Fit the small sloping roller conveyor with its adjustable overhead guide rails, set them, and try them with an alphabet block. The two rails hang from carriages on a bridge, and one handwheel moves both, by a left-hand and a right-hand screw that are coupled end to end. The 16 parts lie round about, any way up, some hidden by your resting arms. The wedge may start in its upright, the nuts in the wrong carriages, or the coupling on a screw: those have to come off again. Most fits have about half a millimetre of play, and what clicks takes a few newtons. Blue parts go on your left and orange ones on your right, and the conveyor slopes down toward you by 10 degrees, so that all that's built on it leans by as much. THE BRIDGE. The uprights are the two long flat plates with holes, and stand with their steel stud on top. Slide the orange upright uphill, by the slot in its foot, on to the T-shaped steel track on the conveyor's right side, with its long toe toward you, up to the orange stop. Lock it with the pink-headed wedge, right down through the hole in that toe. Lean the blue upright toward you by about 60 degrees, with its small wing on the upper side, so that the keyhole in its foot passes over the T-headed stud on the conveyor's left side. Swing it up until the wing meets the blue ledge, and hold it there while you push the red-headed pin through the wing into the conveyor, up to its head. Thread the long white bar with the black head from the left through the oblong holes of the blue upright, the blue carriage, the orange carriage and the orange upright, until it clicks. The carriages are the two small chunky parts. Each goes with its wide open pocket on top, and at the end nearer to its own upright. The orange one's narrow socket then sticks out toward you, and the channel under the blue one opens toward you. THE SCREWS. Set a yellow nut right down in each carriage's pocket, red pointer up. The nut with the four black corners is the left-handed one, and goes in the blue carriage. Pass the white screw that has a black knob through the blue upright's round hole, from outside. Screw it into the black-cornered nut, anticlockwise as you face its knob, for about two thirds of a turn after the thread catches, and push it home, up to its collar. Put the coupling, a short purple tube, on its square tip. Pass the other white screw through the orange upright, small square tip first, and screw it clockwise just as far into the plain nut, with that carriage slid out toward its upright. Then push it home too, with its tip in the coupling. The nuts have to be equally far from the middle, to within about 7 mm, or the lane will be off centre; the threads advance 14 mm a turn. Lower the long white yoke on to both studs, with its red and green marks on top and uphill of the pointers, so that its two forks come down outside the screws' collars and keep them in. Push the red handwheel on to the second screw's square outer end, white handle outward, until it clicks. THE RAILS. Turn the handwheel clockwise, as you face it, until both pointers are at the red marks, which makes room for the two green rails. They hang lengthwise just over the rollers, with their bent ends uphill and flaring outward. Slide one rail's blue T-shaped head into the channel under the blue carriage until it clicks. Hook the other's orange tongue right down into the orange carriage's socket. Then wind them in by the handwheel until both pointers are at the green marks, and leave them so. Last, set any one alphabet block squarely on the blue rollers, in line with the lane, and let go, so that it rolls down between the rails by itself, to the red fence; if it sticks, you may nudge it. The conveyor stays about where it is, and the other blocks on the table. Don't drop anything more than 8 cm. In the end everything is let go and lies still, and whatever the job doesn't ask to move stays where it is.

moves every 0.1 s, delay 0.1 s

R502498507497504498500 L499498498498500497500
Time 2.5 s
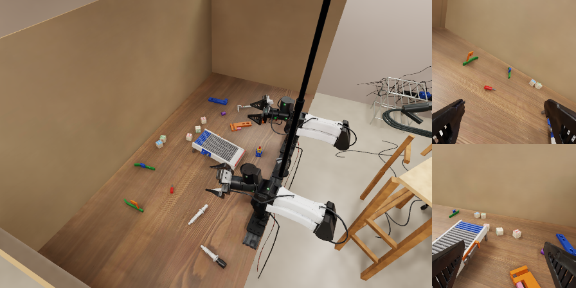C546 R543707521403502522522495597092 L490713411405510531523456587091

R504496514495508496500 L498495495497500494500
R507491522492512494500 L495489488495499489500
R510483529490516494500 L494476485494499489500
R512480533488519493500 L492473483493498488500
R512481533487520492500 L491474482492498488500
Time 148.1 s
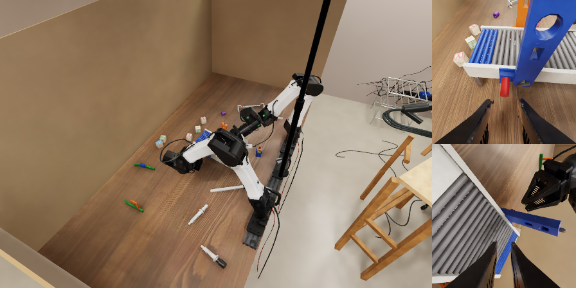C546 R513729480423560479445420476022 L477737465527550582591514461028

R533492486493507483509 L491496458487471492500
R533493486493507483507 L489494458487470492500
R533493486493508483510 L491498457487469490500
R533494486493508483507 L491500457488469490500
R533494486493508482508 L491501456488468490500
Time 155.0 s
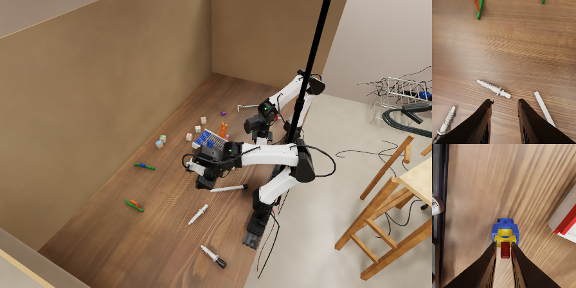C546 R557742482500600501401500515018 L481710401452586518533498595028

R499499500500500501483
R499499500500500500492
R499499500500500500492
R499499500500500501492
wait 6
R498493499
R496486498499500502492
R494481497498500503492
R493478497498500504492
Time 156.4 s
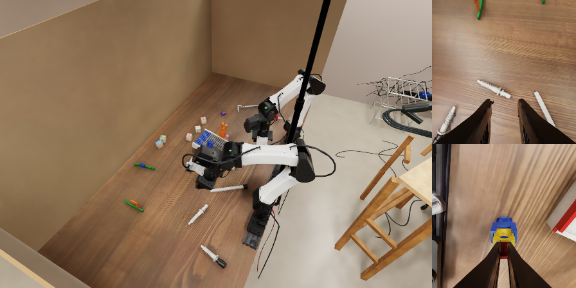C546 R557739482499600500401499515009 L481710401452586518533498594028

R495481498499500503492
R496483498
R498491499
R499498500500500500492
R501503500501500498492
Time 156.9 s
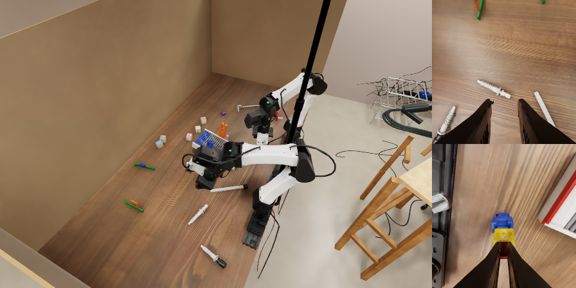C546 R557734482497600499401497515009 L481710401452586518533498595028

R502506501501499497492
R503507501501500497492
R503506501501499497492
R503506501501499497492
R503506501501499497492
R504506502501499497492
R504506502501499497492
R503505502
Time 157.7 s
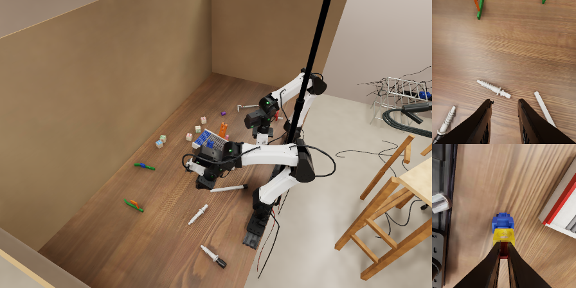C546 R557735482498600500401498515009 L481710401452586518533498594028

R503504502
R502503501
R501502501
hold
hold
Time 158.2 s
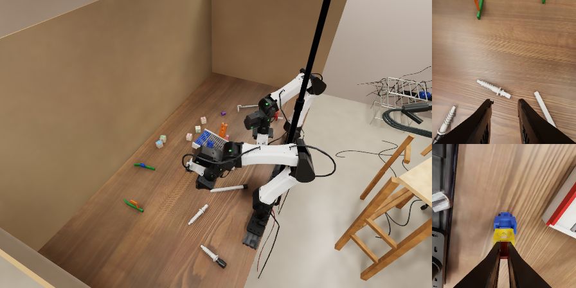C546 R557736482500600501401500514009 L481710401452586518533498595028

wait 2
R494490506
R488480513
R481487521
R473499524498497504492
R476511528498496502492
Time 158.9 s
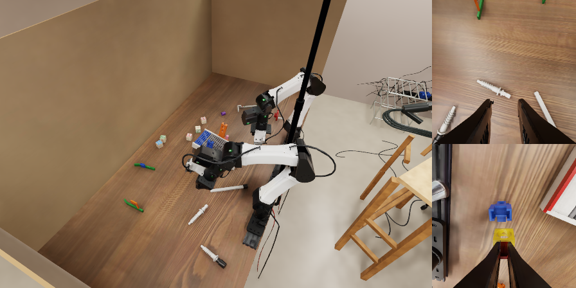C546 R554734490502600501402502518009 L481710401452586518533498594028

R483510520499495501492
R490515518499496500492
R493519517499498500492
R494521518
R496518515499500499492
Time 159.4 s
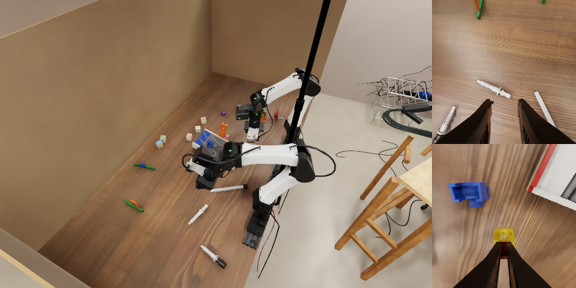C546 R549742500502600501402502519009 L481710401452586518533498594028

R497510508
R497509504498499501492
R496510501
R497511500
R498510499499499501492
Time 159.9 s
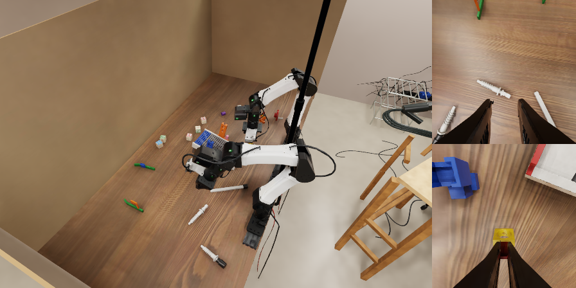C546 R548747503501600501402501518009 L481710401452586518533498594028

R497509499
R498506499
R498506498
R497507498
R498508498
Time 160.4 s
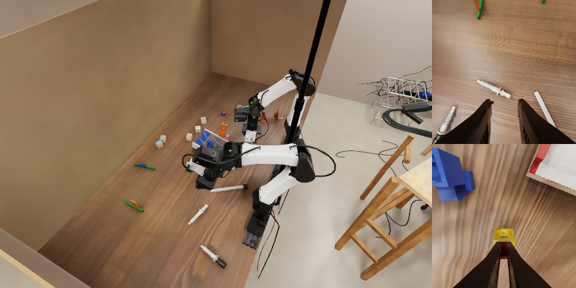C546 R547750503500600501402500518009 L481710401452586518533498595028

R499505498
R499502498
R498501498
R498501498
R498501498
R499500498
R499500498
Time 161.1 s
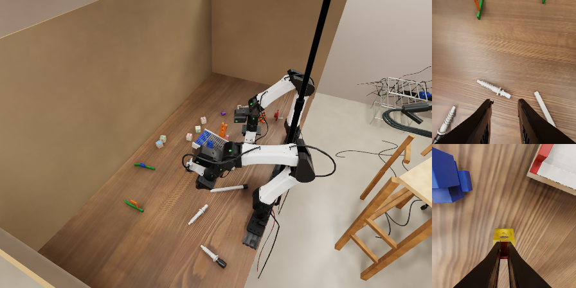C546 R547751503500600501402500518009 L481710401452586518533498595028

R500500498
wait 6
R500500499499500500516
R500500500500500500516
R496487500500500502518
R492474503501500505507
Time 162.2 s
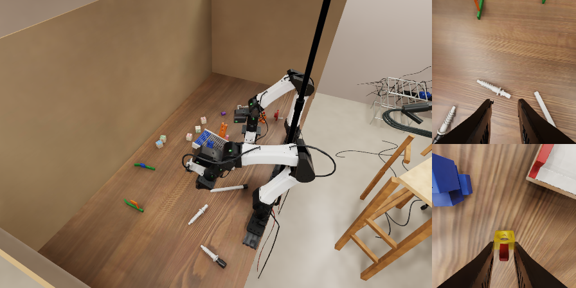C546 R548751502502600499402502518028 L481710401452586518533498595028

R489458513502504506505
R484445523502507508500
R486445539503513507500
R490449550503517506500
R495458551503517505506
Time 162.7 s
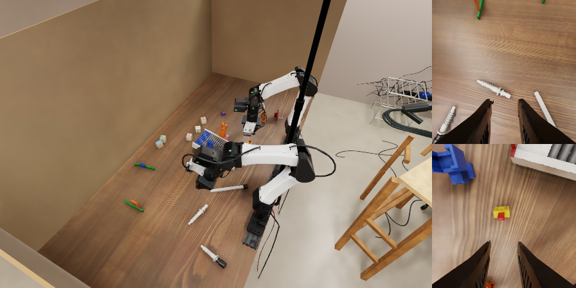C546 R547736512501600498405502532031 L481710401452586518533498595028

R498464547504515505506
R502469542504514504500
R506473543503514504500
R509476544503515503500
R510479541503514502500
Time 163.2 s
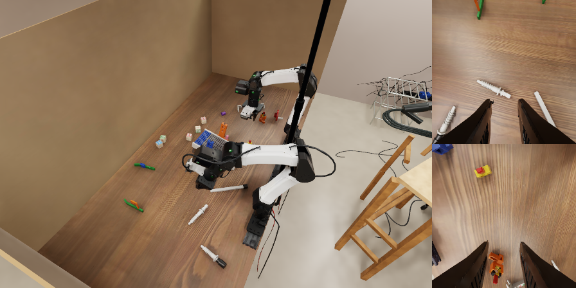C546 R550726532499600499417500557037 L481710401452586518533498595028

R513483539503513501505
R516487540503514501505
R518489538503513500500
R520491538503513501500
R522493538504514501500
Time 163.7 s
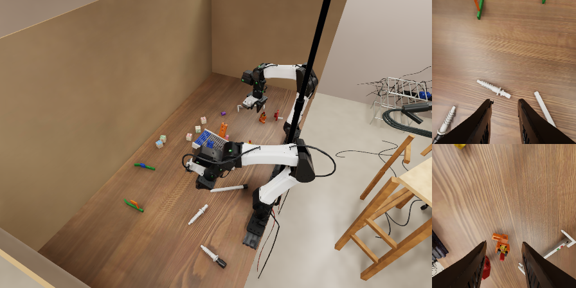C546 R559725546498600499432500573041 L481710401452586518533498595028

R522495538504514501500
R525500532503513500500
R525503528503512499500
R525505522502511499500
R523508516501509498500
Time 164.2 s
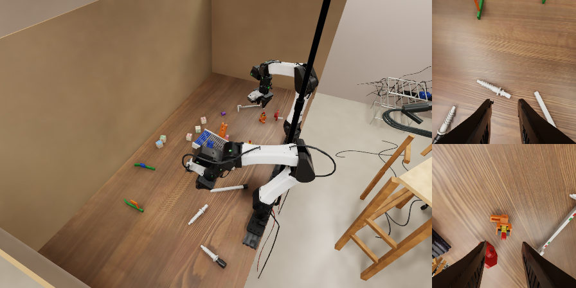C546 R569727557498600500448499585041 L481710401452586518533498595028

R518507509500506498500
R512508506500503498500
R509509505501502498500
R508510504
R508509503
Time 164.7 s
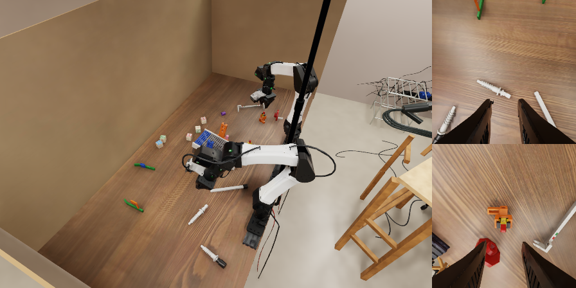C546 R572731559498600500452499588041 L481710401452586518533498595028

R507508503501502498500
R507508503
R507507503
R507506503
R506504502
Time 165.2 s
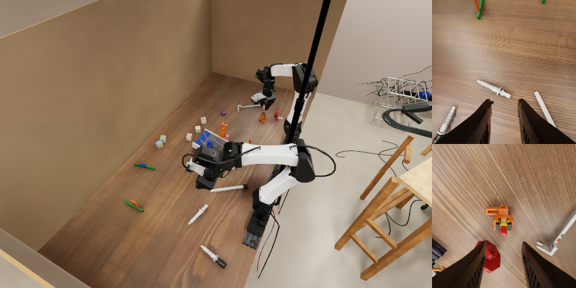C546 R573734560498600500453499588041 L481710401452586518533498595028

R505501502
R504500502
R504499502
R504499502
R504499502
R504499502
R504499502
R503499502
R503499502
R502499501
hold
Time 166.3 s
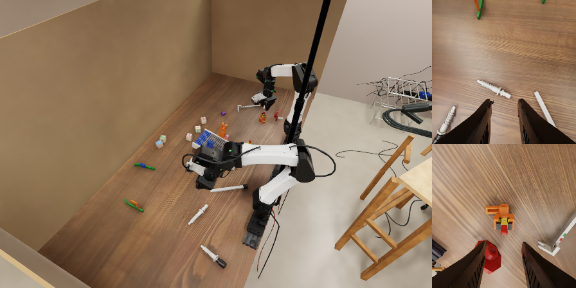C546 R574735560499600500453500588041 L481710401452586518533498595028

hold
hold
hold
R499507500500500499500
R498513500
R498516498500500498500
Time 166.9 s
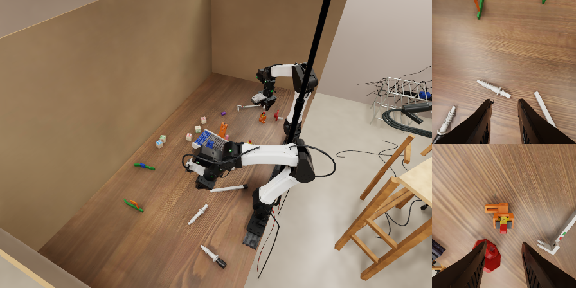C546 R574736561499600502453498588041 L481710401452586518533498595028

R499516496
R499515497
R498514497
R498511496
R498510496
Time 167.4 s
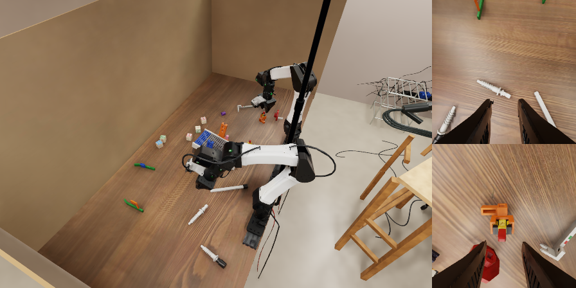C546 R575740561501600502454499589041 L481710401452586518533498595028

R497510497
R497512497
R497510496
R498508496
R498505497
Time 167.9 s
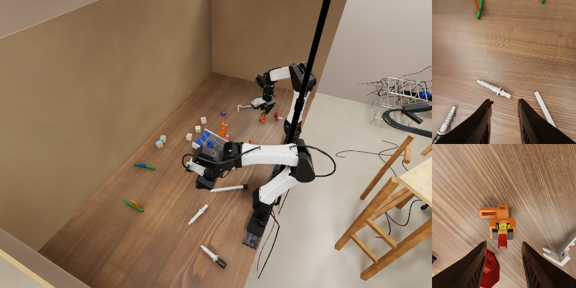C546 R575743561501600502454499589041 L481710401452586518533498595028

R498504497499500500481
R498504497498500500481
R498504497499500500491
R498503498
R498502498
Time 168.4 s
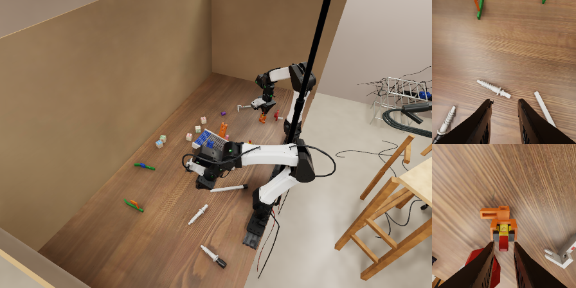C546 R575744561501600501454500589023 L481710401452586518533498595028

R498501499
R499501499499500500493
R500500500499500500493
hold
hold
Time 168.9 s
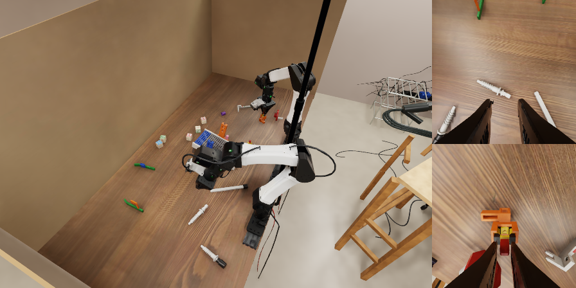C546 R574744560501600500454500589017 L481710401452586518533498595028

hold
hold
R499499502501500501484
R499499502501500501484
R500499501500500500492
R500499501500500500492
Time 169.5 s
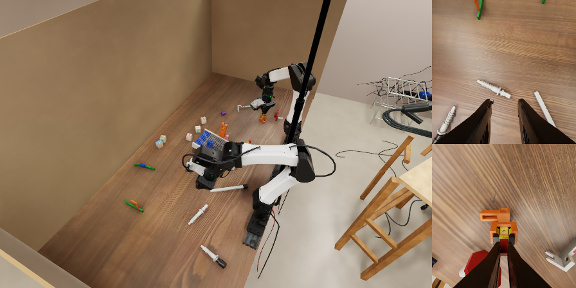C546 R574744561501600501454500589009 L481710401452586518533498595028

R499499501501500501492
R499499502
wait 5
R499492502
R498486504502500501492
R496479507503500502492
R496474507504500502492
R497475506504500502492
R498478504503500502492
R499488502
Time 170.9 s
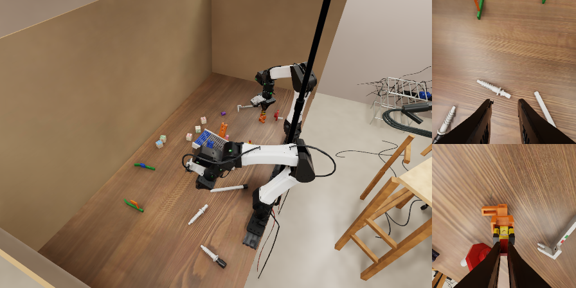C546 R574737562500600503454497589009 L481710401452586518533498595028

R500496500500500500492
R500501499
R501503497498500499492
R502505496497500498492
R502505496497500498492
R502505497
R502505497
R502504497
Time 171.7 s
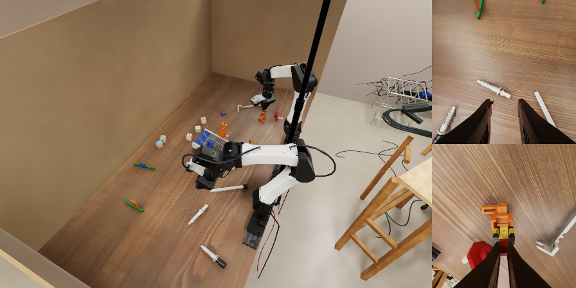C546 R574737562500600503454498589009 L481710401452586518533498595028

R502504497
R502504497
R502503497
R502502498
R502501498
R502501499
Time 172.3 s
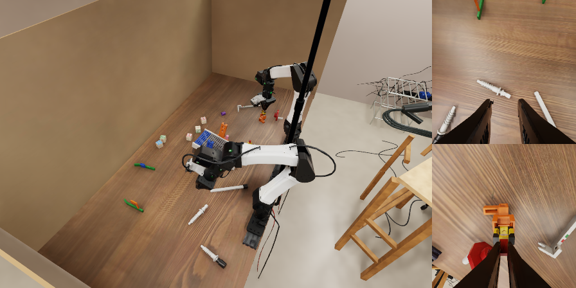C546 R574738561501600501454499589009 L481710401452586518533498595028

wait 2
R496486496501499501492
R491472492
R482467486504498503492
R473465484508499505492
R473469476506500505492
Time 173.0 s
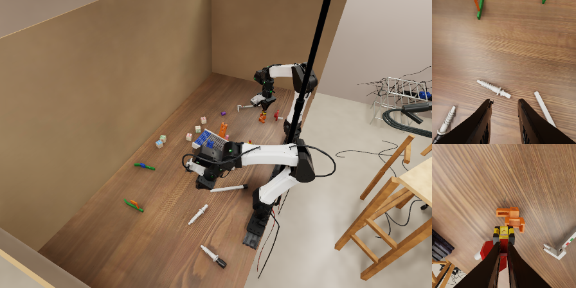C546 R571731552503600498449503586009 L481710401452586518533498595028

R480478485505502504492
R479480485504502504492
R477479479504500504492
R473476473504499504492
R479479483504501505492
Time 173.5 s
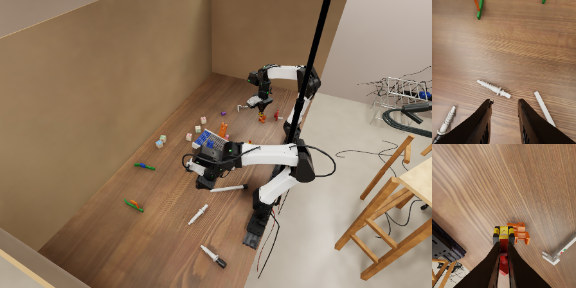C546 R563726541503600499445503583009 L481710401452586518533498595028

R479481482504501505492
R478481476503500505492
R474479469503498505492
R479481480503501506492
R479484479502501505492
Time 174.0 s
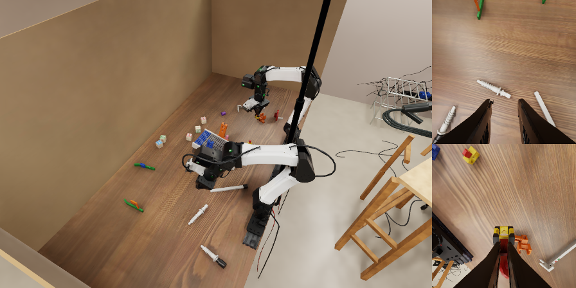C546 R557723530503600500440502580009 L481710401452586518533498595028

R477487474502500504492
R473487467501497503492
R479490478
R479491478501500503492
R477491472501499503492
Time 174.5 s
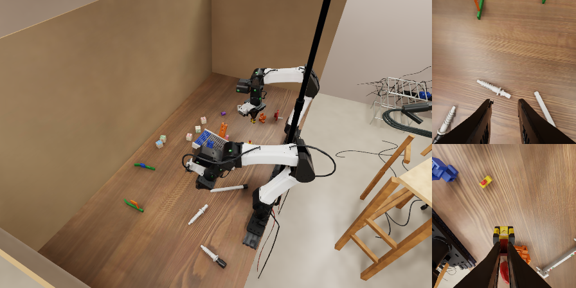C546 R549721519503600500435502576009 L481710401452586518533498595028

R473490465500497503492
R479491476500500503492
R479493476500500504492
R476494472500499505492
R471494465500497505492
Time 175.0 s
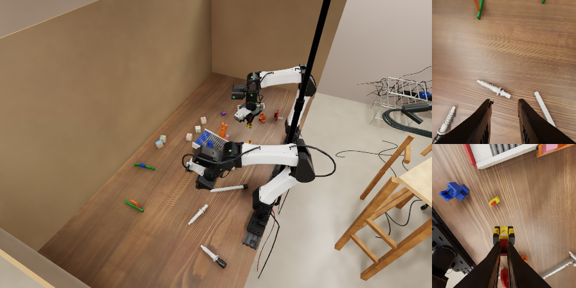C546 R543720506504600501429502571009 L481710401452586518533498595028

R476494473500499505492
R475496473500499505492
R473497469499498505492
R469499463499496505492
R476498473499498505492
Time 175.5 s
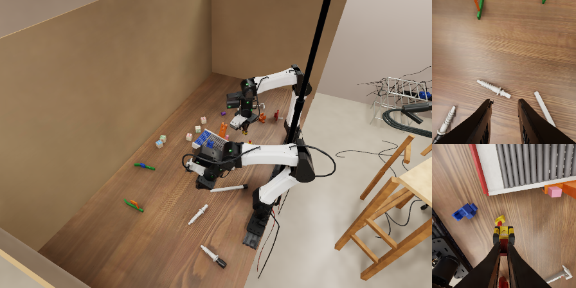C546 R535722494504600501424502565009 L481710401452586518533498595028

R477499472499498505492
R475500469499497505492
R470503461499496505492
R477501472499498504492
R477502472499498504492
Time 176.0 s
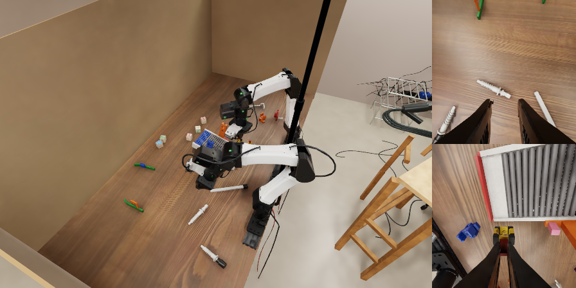C546 R529725483504600502420502560009 L481710401452586518533498595028

R475502469498497505492
R472506462498496505492
R479504472498497504492
R478505471498498504492
R475505468498497504492
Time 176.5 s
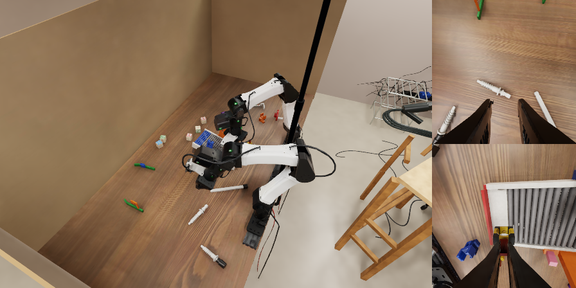C546 R523730473503600502417502555009 L481710401452586518533498595028

R472509460498496504492
R480507470498497504492
R480507471498497504492
R477508469498497504492
R475511464498496504492
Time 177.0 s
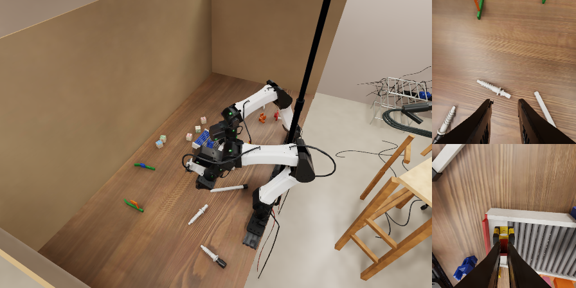C546 R515735461502600502413501550009 L481710401452586518533498595028

R477516463498496503492
R477515466498497504492
R478512470498498504492
R482508474498498504492
R486508481498499504492
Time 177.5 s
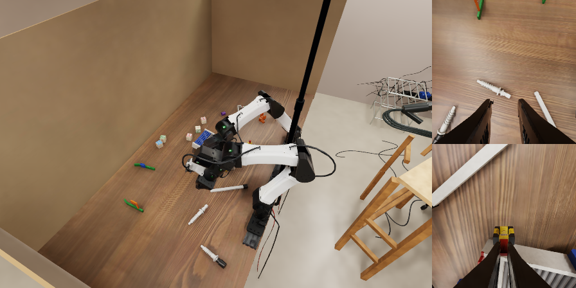C546 R509744450502600502410501544009 L481710401452586518533498595028

R490509486498499503492
R492509490498500503492
R494508491
R496508492
R499508493
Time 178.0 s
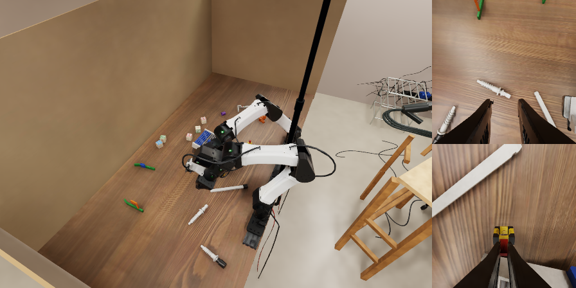C546 R507746447500600500410499544009 L481710401452586518533498595028

R501511495
R501512496
R501513496
R501511496
R501508497
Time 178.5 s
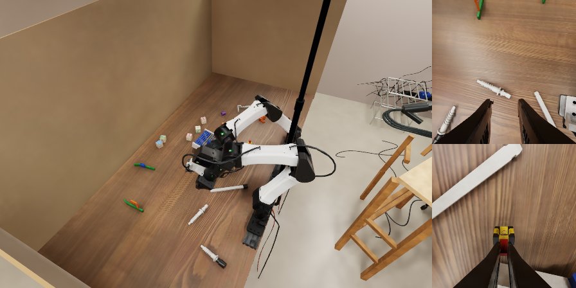C546 R507749447500600500410500543009 L481710401452586518533498595028

R501506496
R501505496
R501505496
R501504496
R501503497
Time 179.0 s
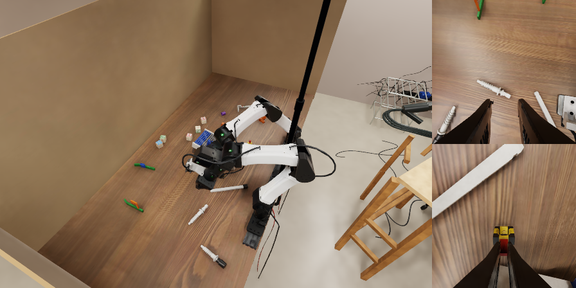C546 R507750446499600500410499544009 L481710401452586518533498595028

R500502498
R500502499
hold
hold
hold
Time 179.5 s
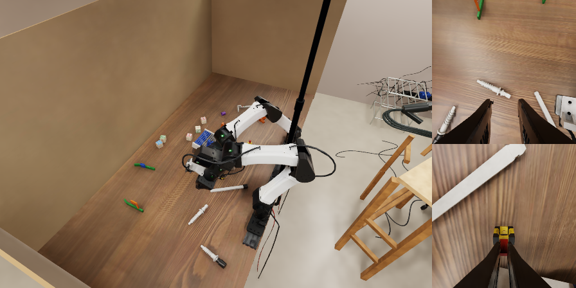C546 R507750446500600500410500544009 L481710401452586518533498595028

R500500500500500500517 L497499497500502499500
R500500500500500500517 L494498494500505499500
R498487499500500501517 L491493486500503500500
R496473498499500502506 L489486481500501501500
R497467493498508502505 L491485488
R497464487496516503500 L493489497501502502500
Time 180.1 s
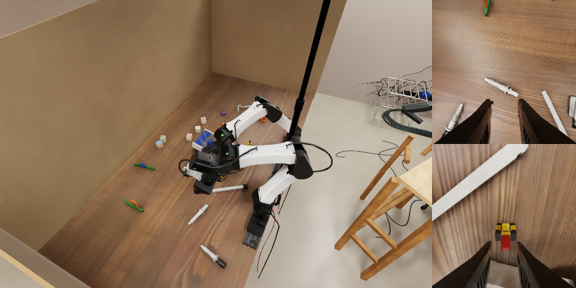C546 R507746446501600501412500547031 L479709393453587516531499595028

R502472484496523502505 L497493503502503501500
R504479483495527502505 L497494503
R506482483495529501506 L497493503
R507483483496530500500 L497493503
R508483484496530500506 L497495502
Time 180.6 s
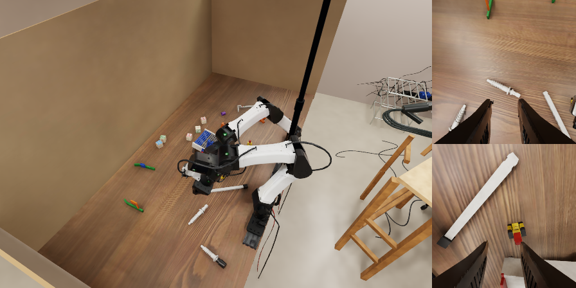C546 R511745441502600500428502569039 L478708394453586517532499595028

R508484483496530500505 L499497501
R508484484496531501500
R508485485497531500500
R510485486497530500500
R510485486497530500500
